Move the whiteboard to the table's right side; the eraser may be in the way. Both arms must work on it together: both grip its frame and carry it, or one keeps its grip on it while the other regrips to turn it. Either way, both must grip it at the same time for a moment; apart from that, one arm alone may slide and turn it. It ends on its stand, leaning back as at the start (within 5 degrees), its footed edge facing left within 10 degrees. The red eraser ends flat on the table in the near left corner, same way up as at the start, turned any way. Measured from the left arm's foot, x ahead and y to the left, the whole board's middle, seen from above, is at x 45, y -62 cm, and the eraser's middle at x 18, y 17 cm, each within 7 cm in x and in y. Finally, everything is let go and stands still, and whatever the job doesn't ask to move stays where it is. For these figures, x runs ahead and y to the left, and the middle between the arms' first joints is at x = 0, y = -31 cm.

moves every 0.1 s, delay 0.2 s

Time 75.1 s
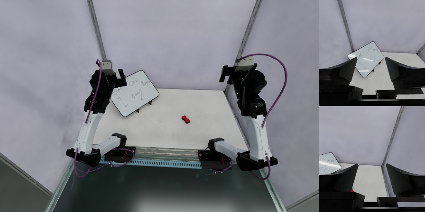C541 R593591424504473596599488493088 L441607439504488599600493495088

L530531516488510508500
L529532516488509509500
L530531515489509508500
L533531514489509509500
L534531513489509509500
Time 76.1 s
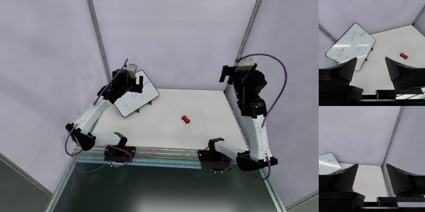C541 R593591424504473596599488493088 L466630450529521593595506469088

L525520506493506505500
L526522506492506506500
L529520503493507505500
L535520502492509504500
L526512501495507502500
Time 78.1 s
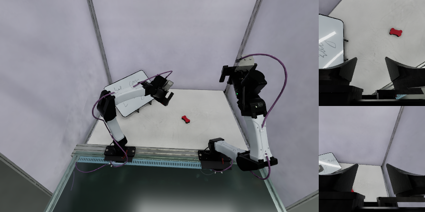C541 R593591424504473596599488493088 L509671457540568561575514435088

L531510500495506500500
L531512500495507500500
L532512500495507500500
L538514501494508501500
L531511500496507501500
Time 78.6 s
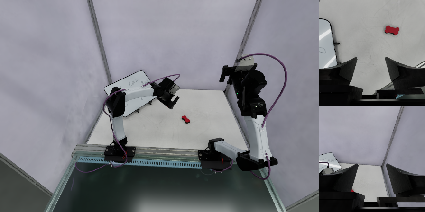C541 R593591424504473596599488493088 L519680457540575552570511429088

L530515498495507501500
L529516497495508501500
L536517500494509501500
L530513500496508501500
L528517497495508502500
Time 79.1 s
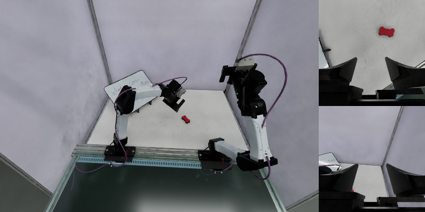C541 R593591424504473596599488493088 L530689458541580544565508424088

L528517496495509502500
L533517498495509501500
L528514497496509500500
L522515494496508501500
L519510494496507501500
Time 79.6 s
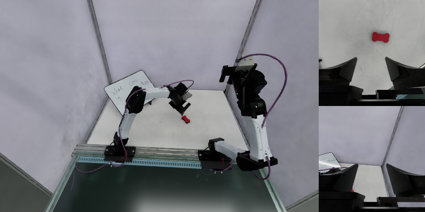C541 R593591424504473596599488493088 L541699459541585535559505419088

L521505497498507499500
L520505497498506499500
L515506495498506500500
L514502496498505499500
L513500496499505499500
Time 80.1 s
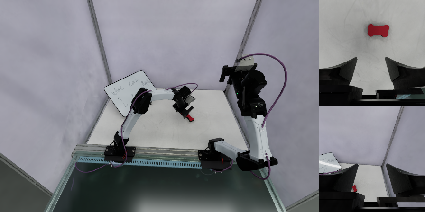C541 R593591424504473596599488493088 L546707458540587529554502416088

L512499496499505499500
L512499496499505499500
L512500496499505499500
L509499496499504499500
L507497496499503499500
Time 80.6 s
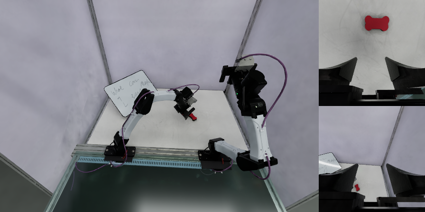C541 R593591424504473596599488493088 L549709458540588526552501415088

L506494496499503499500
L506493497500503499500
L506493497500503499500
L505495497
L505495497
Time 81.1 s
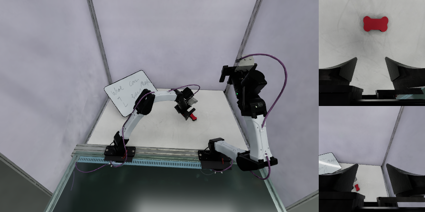C541 R593591424504473596599488493088 L550710458540588525551501414088

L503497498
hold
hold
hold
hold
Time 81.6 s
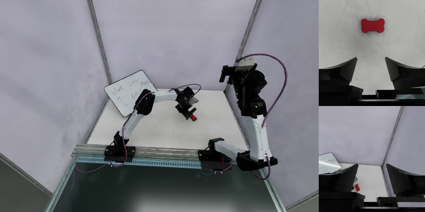C541 R593591424504473596599488493088 L551709457542588524549500413088

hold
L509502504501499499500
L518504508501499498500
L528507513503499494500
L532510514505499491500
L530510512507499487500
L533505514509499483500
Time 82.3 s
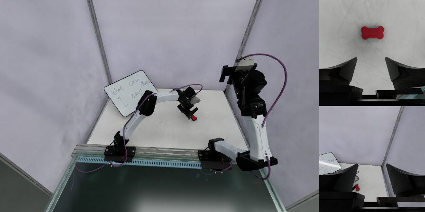C541 R593591424504473596599488493088 L556711460544587525549500413088

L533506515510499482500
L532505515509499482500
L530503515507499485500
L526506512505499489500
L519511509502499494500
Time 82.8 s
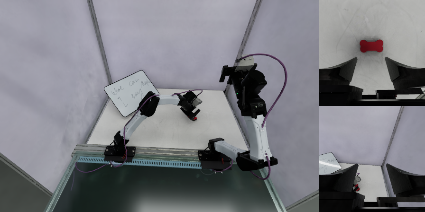C541 R593591424504473596599488493088 L565715464555578531548501412088

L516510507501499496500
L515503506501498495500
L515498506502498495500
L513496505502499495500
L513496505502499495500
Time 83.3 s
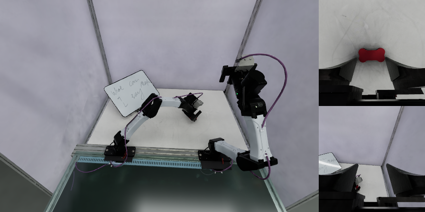C541 R593591424504473596599488493088 L569722466557576532548501412088

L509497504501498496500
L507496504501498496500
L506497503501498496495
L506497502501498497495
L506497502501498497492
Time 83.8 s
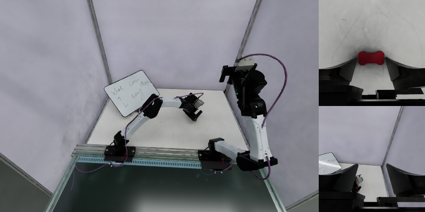C541 R593591424504473596599488493088 L571722467558575533548501412087

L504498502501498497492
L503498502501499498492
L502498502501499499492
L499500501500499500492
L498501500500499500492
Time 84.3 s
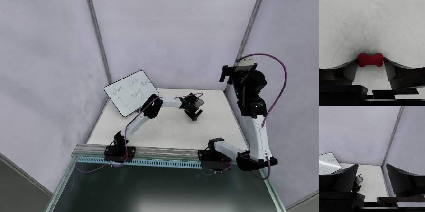C541 R593591424504473596599488493088 L573721467560572534548500413075

L498501500500500500492
L498501500500500501492
L497502499499500501492
L497502499499500501495
L497501499499500501495
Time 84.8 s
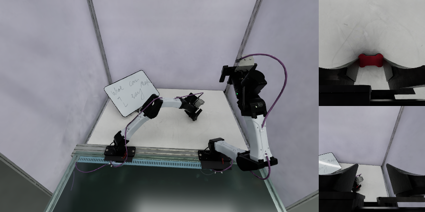C541 R593591424504473596599488493088 L574721467561572534549500413066

L497495499499500501506
L498489500
L493478497
L488466494
L489466495
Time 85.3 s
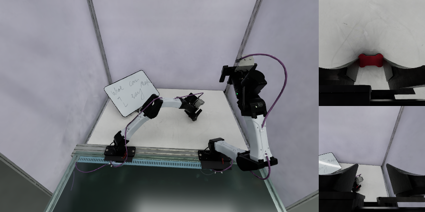C541 R593591424504473596599488493088 L573721467560572534549500413066

L491467496
L496470499
L498476500
L497480500
L498479500
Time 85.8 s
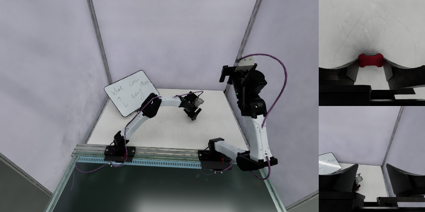C541 R593591424504473596599488493088 L571718466559574533549500413066

L499480500
L500482501
L500489501
hold
L500505500
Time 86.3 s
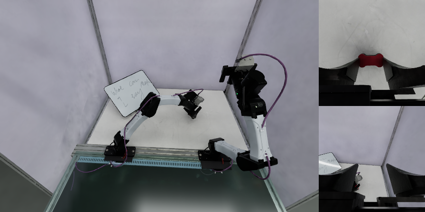C541 R593591424504473596599488493088 L571712466560572534549500413066

L500507500
L500507500
L500506500
L500506501
L500506500
L500506500
L501506500
L500506500
L488506501499497502500
L476506502498494502500
L463505501497491503500
L457489504499489501500
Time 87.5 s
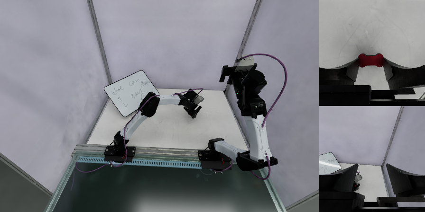C541 R593591424504473596599488493088 L569713465559574533549499413066

L458469512502486496500
L466469514503488496500
L467474513503488496500
L466480509502488496500
L458484504501487497500
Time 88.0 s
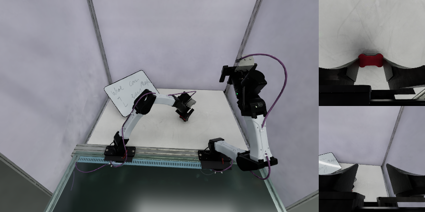C541 R593591424504473596599488493088 L553717463550579535559498419066

L466481507502489497500
L468477510503489495500
L467477510503489495500
L458483505502487497500
L466483506502489497500
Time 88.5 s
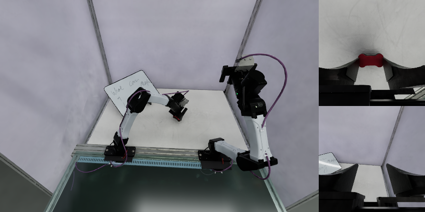C541 R593591424504473596599488493088 L539717462544581538568498427066

L467482507503489496500
L465484507503489496500
L456487504502488497500
L465486506503489498500
L466485507504489497500
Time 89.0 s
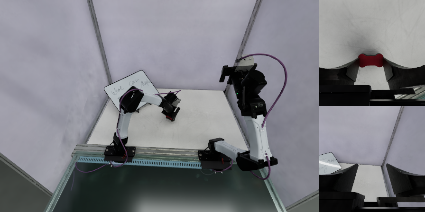C541 R593591424504473596599488493088 L524716460539582542576497435066

L465486506504489497500
L455490502502488498500
L463489505502489498500
L464488506503489498500
L462490504503489498500
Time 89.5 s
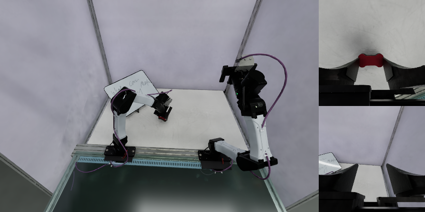C541 R593591424504473596599488493088 L509715460533582546584497446066

L454494500502488499500
L462493502502490499500
L463491504503489499500
L462494502503489499500
L453497498502488500500
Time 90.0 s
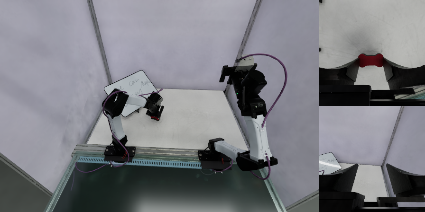C541 R593591424504473596599488493088 L495713459528582551590496456066

L461496500502490500500
L463494501503490500500
L461496499502489500500
L452500496501487501500
L460498497502489501500
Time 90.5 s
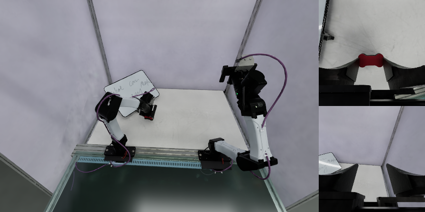C541 R593591424504473596599488493088 L481712459522581555595496468066

L461498496502490501500
L460500494501490501500
L452502492500488502500
L461501493500491502500
L463501491500492502500
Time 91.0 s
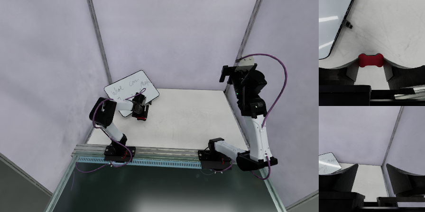C541 R593591424504473596599488493088 L466712457514580559598495483066

L462503489500492502500
L454504487500489502500
L463503489500492502500
L465502488500492502500
L464503487499492502500
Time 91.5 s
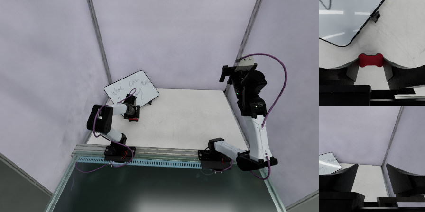C541 R593591424504473596599488493088 L449712455503578562600497500066

L457505484499490502500
L466504486499492502500
L467504485499493502500
L467504484499493501500
L458504481500489501500
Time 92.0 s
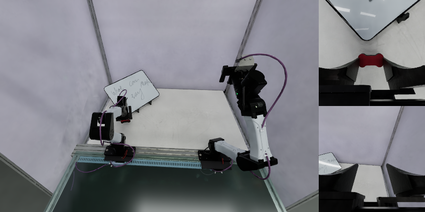C541 R593591424504473596599488493088 L435712452492577563599498516066

L468503484500492501500
L471503484500493502500
L470503484500493502500
L461504480500490502500
L470503484500492502500
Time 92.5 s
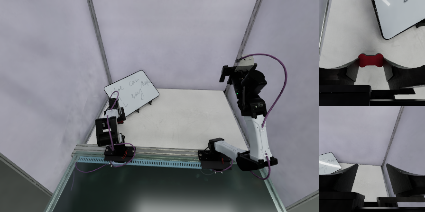C541 R593591424504473596599488493088 L421712447481575563595498532066

L472502484501493502500
L472502484501493502500
L469501484502492502500
L469502485502492502500
L475503490503496503500
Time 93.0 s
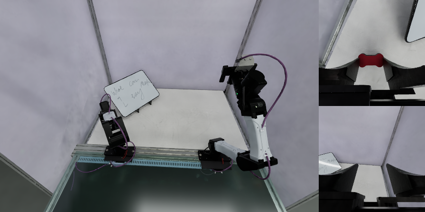C541 R593591424504473596599488493088 L407713440469575559588499548066

L479504492503497503500
L485503496502499502500
L491506500
L495508503502503502500
L497510503502503502500
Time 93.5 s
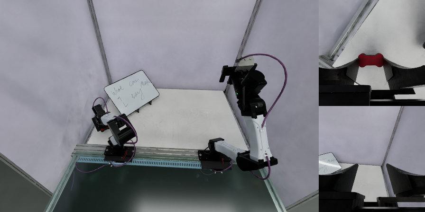C541 R593591424504473596599488493088 L398714434461573556581499558066

L497510502502502502500
L496508503502502502500
L496505503502502502500
L496505503
L497505503
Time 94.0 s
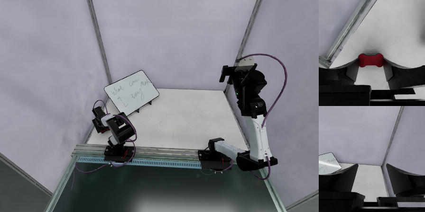C541 R593591424504473596599488493088 L398718434461573556582499558066

L498505503
L498503502
L498500502501502501521
L498499502501502501521
L498500502501502501517
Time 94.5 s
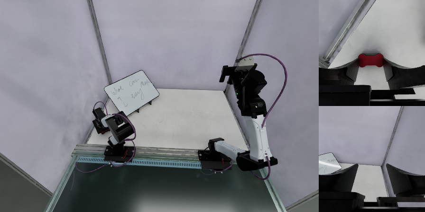C541 R593591424504473596599488493088 L397720434461573556582499558068

L498500502
L498500502
hold
hold
hold
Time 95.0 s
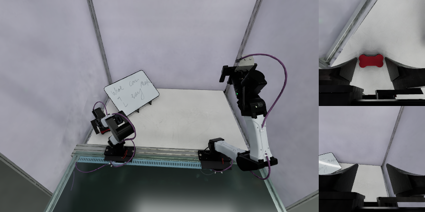C541 R593591424504473596599488493088 L397720435461572558582500557087

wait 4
L500485500
L499470500
L503458508503502497500
L505450518507505494500
L512464526511508488500
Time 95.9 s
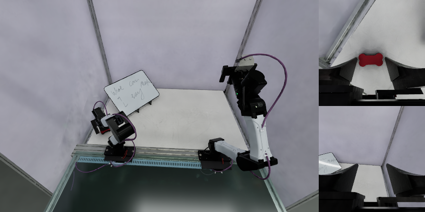C541 R593591424504473596599488493088 L397717435462572558583499556087

L517480529512510483500
L519491532514511480470
L517490537517511481470
L513484542520511483477
L509478545523511484500
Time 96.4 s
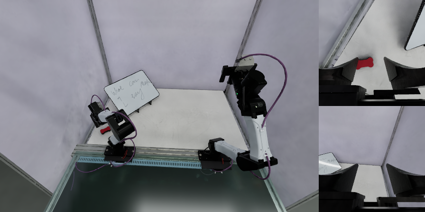C541 R593591424504473596599488493088 L400709443477570568586482547069

L508475544524512485500
L507474543524512484500
L507472542524513485500
L507470542524513485500
L507469541523514485500
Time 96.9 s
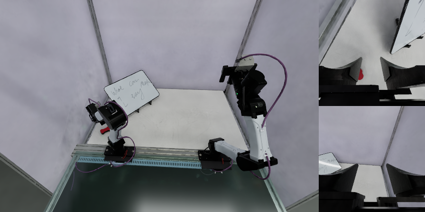C541 R593591424504473596599488493088 L405710454501559581583455532057

L506468539522514485500
L504470531518511490500
L504470527517511491500
L505472523515511492500
L505474523514511492500
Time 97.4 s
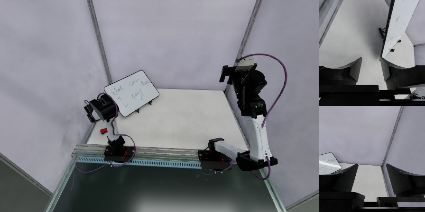C541 R593591424504473596599488493088 L407707465520540590575435512057

L505478520511510492500
L505478517510509493500
L505479516510510493500
L505480516509510493500
L505482515509511493500
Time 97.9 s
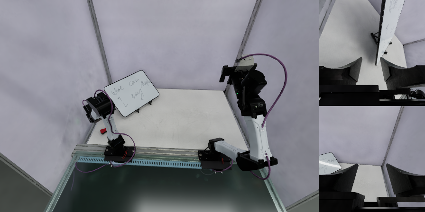C541 R593591424504473596599488493088 L407703470530527592569427499057

L505482513508510494500
L505483510506508496500
L505485508505506498500
L504487507503504499500
L504489506502504500500
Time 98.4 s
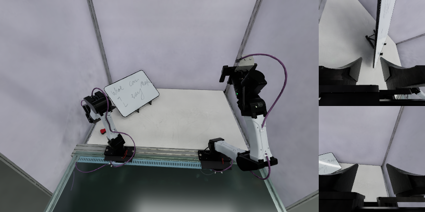C541 R593591424504473596599488493088 L407701473538518591563423489057

L504491506502503499500
L504491506501503499500
L504493505501503499500
L502496503
hold
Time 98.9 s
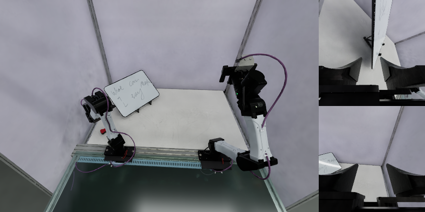C541 R593591424504473596599488493088 L408698474540516590562423486057

hold
hold
hold
hold
L503501509501502498500
L505501517503504497500
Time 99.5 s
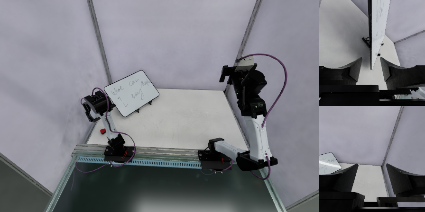C541 R593591424504473596599488493088 L409697474542515590562423484057

L511500528505508496500
L516496534508511496500
L520492534510512496500
L522490530511512496500
L516489519509508498500
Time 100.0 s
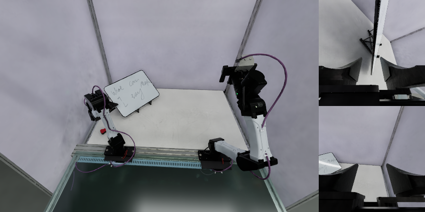C541 R593591424504473596599488493088 L413700482550511586554419479057

L511488512508506499500
L507488508507504500500
L504491507506502501487
L503495505504501501487
L501497502503499501490
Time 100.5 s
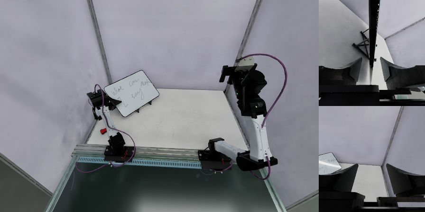C541 R593591424504473596599488493088 L419699489560503580547418467055

L498496502503499501500
L498497502503498501500
L498498502
L498499502502498501460
L498499502501498501460
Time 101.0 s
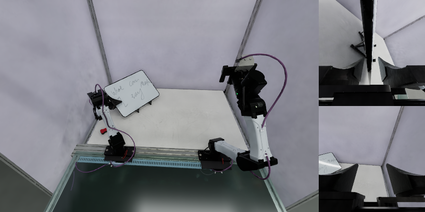C541 R593591424504473596599488493088 L420698489561501579547419465044

L498500501500499501469
L498503501499498500493
L497504501499498500493
L498504501499498500493
L498499501498498499493
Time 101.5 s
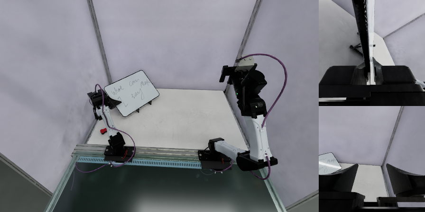C541 R593591424504473596599488493088 L420697489562500578547420463008

L498494501498499498493
L498484501497499496493
L499475501497500494493
L499476501497500494493
L498480501497500495494
L497484501498500496495
L497484500499500497495
L497484500499500497495
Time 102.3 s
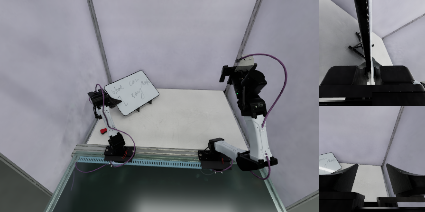C541 R593591424504473596599488493088 L421695489563500578544418464006

L497485500
L498485499
L498487499
L498489499503501501495
L498490499504501502495
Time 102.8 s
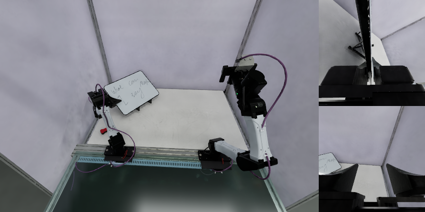C541 R593591424504473596599488493088 L421694490562501578541415468006

L499491499505501503495
L500492500505501504495
L501492500506501504495
L501493500506501504495
L501493500505501504495
